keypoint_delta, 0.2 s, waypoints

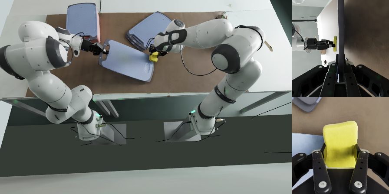R 72 996 726, -37 93 4, 92 37 -10, 51. L -261 900 677, 92 39 -10, -39 92 3, 8. Camera 1041, 1 93 36, 100 -1 0

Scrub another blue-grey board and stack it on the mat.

R495502501536515496462485503 L504501504502495506496509506
